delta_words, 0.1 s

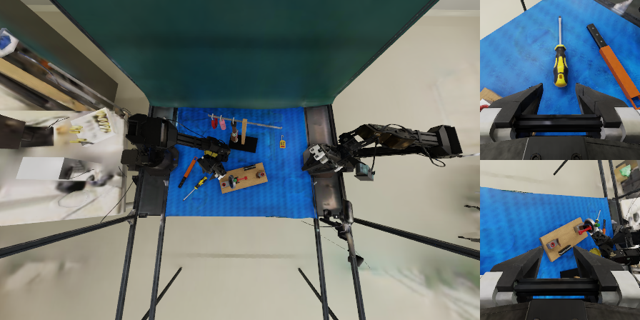R 265 515 63, -59 66 -47, -79 -57 20, 44. L -182 758 65, -55 61 -56, -71 1 71, 44. Camera 802, 0 98 20, 100 0 0

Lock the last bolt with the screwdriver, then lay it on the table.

R left 6 down 16 away 1 cw 1 tipright 4 open 1 L left 2 up 1 tipaway 0 open 1
